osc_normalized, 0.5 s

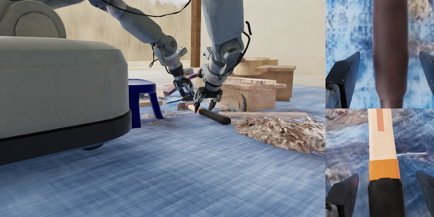R 467 -82 16, 25 53 -81, 91 -42 0, 55. L 664 168 14, 53 0 -85, -1 -100 0, 55. Camera -425 -827 245, 66 72 -19, 74 -68 0

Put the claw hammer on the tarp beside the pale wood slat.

[-0.003, -0.005, 0.327, 0.000, 0.000, 0.000, -0.10, -0.008, -0.002, 0.329, 0.001, 0.003, 0.000, -0.10]
